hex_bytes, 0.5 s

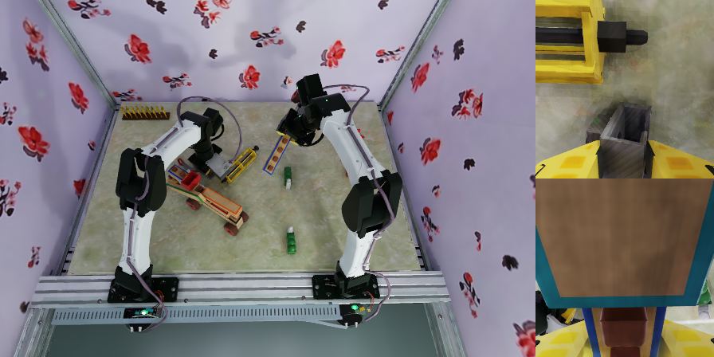R 74 701 542, -39 87 32, 82 48 -30, 31. L -190 871 521, 0 100 -1, -60 -1 -80, 26. Camera 912, 2 88 48, 100 -2 0

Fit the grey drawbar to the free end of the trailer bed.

800800800800800800FFF80980C7CE8097FA8058D4
